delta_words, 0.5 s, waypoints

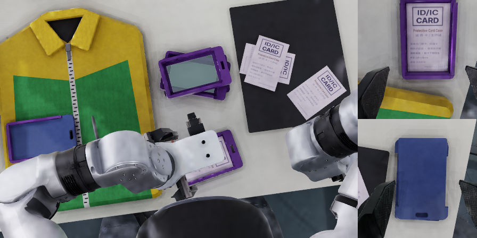R 268 948 96, 44 89 14, 30 0 -95, 67. L 10 944 75, 32 94 11, 33 0 -94, 79. Camera 987, 0 99 15, 100 0 0

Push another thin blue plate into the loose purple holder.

R left 1 down 15 away 2 tipaway 0 open 1 L right 0 tipaway 0 open 1
